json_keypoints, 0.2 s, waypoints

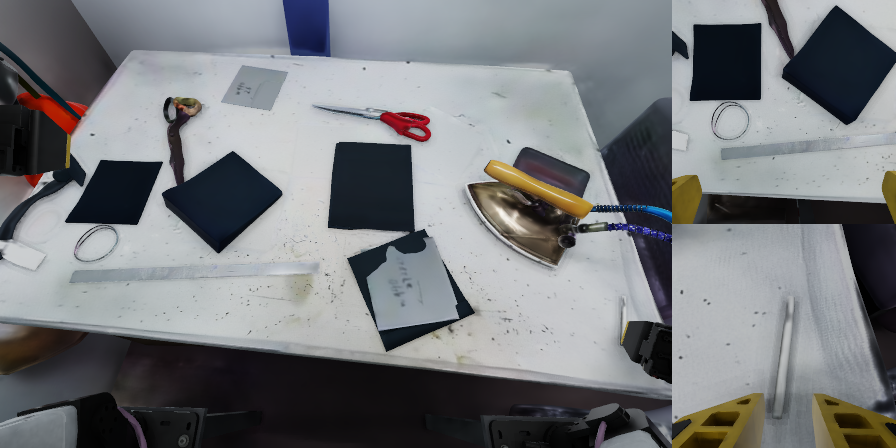R 148 -450 47, 54 -20 -82, -27 -96 6, 25. L 279 355 293, 45 -1 -89, -1 -100 0, 94. Camera 53 -2 555, 48 3 -88, 2 -100 -2
{"right": {"points": [83.8, -426.4, 144.8, 154.4, -429.0, 45.2, 142.4, -471.8, 47.8]}, "left": {"points": [225.1, 356.0, 400.4, 277.8, 298.2, 293.0, 279.5, 412.6, 293.1]}}

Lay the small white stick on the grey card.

{"right": {"points": [82.0, -425.2, 131.8, 153.1, -426.5, 32.6, 141.0, -469.4, 34.6]}}
